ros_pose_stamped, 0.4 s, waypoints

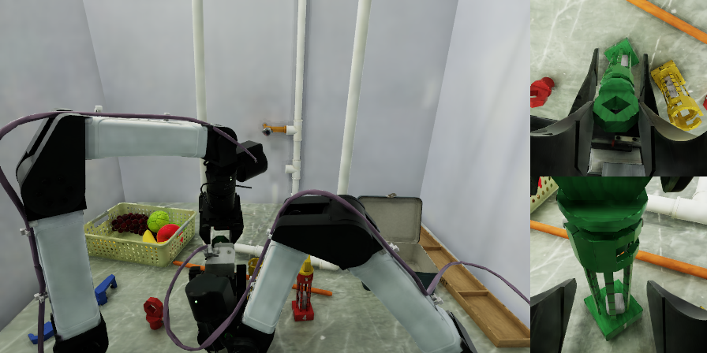R 235 110 43, 99 11 -5, 11 -99 -1, 64. L 228 105 154, 34 13 -93, 20 -98 -6, 38. Camera -321 -11 520, 94 3 -35, 3 -100 0
right_pose: {position: {x: 0.2353, y: 0.1101, z: 0.0434}, orientation: {x: -0.723, y: -0.037, z: -0.689, w: 0.044}}
right_gripper: {position: 0.0641}
left_pose: {position: {x: 0.2277, y: 0.1049, z: 0.1542}, orientation: {x: -0.978, y: -0.096, z: -0.180, w: 0.047}}
left_gripper: {position: 0.0377}

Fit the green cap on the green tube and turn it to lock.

left_pose: {position: {x: 0.2293, y: 0.1068, z: 0.1508}, orientation: {x: -0.983, y: -0.098, z: -0.155, w: 0.020}}
left_gripper: {position: 0.0000}
